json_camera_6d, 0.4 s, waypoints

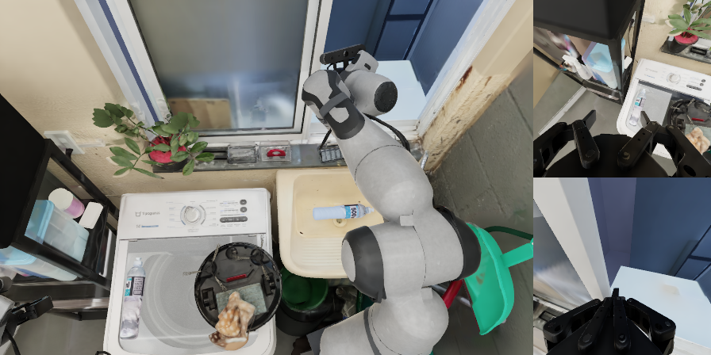R 176 -325 1058, -27 -41 87, 94 -29 15, 0. L -548 299 766, -16 6 99, 93 -31 17, 88. Camera 1406, 0 -48 -88
{"right": {"position": [0.176, -0.325, 1.058], "rotation": [-0.193, -0.862, -0.469, 0.944, -0.293, 0.151], "gripper": 0.000}, "left": {"position": [-0.548, 0.299, 0.766], "rotation": [-0.317, -0.948, 0.002, 0.935, -0.312, 0.171], "gripper": 0.088}}

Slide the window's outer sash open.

{"right": {"position": [0.128, -0.324, 1.057], "rotation": [-0.265, -0.815, -0.515, 0.851, -0.449, 0.272], "gripper": 0.000}, "left": {"position": [-0.548, 0.299, 0.766], "rotation": [-0.317, -0.948, 0.002, 0.935, -0.312, 0.171], "gripper": 0.088}}
